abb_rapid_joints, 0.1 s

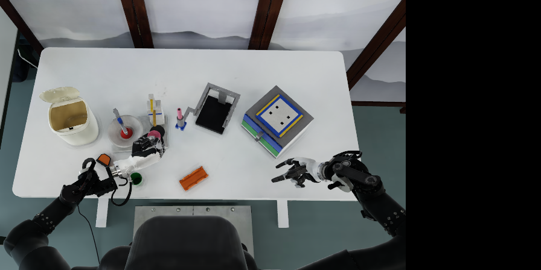R joints 102 -67 -46 96 -1 19 -20, 318 -276 159, 8 95 -30, 60 -29 -75, 90, tips -54 103 180, -55 208 187, -61 125 142, -81 131 131, -100 135 121. L joints -32 28 -31 -69 -131 30 25, 463 112 100, 85 -18 -50, -21 -98 0, 38, tips 44 105 194, 51 171 207, 49 121 147, 71 121 140, 92 120 134. Camera 59 -41 1165, 36 -1 -93, 0 -100 1
T_ROB_R: MoveAbsJ [102.0,-67.2,-46.4,96.4,-1.5,19.1,-20.4], vmax, fine, tool0;
T_ROB_R: g_MoveTo 90.0;
T_ROB_R: Set_thumb [-54.4,103.0,180.3];
T_ROB_R: Set_index [-54.7,207.8,186.6];
T_ROB_R: Set_middle [-60.5,125.3,141.7];
T_ROB_R: Set_ring [-80.6,130.7,131.3];
T_ROB_R: Set_little [-100.4,135.3,121.4];
T_ROB_L: MoveAbsJ [-31.5,28.4,-30.8,-69.4,-130.8,30.0,24.9], vmax, fine, tool0;
T_ROB_L: g_MoveTo 37.9;
T_ROB_L: Set_thumb [43.8,105.2,194.4];
T_ROB_L: Set_index [50.8,171.4,206.9];
T_ROB_L: Set_middle [48.6,120.5,146.9];
T_ROB_L: Set_ring [70.6,121.0,139.8];
T_ROB_L: Set_little [92.1,120.3,134.1];

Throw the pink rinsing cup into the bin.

T_ROB_L: MoveAbsJ [-30.4,29.5,-30.9,-71.6,-130.9,28.9,24.7], vmax, fine, tool0;
T_ROB_L: g_MoveTo 0.0;
